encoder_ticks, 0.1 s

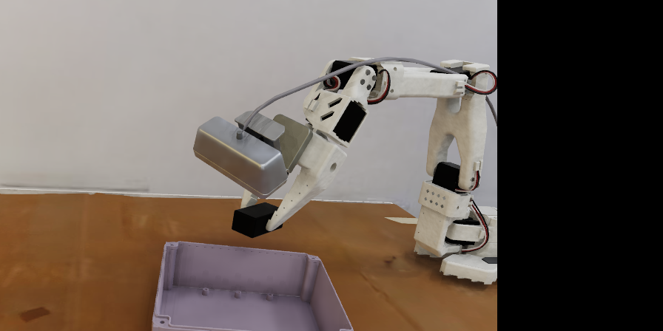R joints -14 12 -8 60 -67, 280 61 95, 44 13 -89, -53 84 -14, 26. Camera 440 501 273, -29 -91 -28, -95 26 14
1889,2182,1954,2732,1289,26

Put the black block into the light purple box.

1814,2420,1609,2832,1264,0
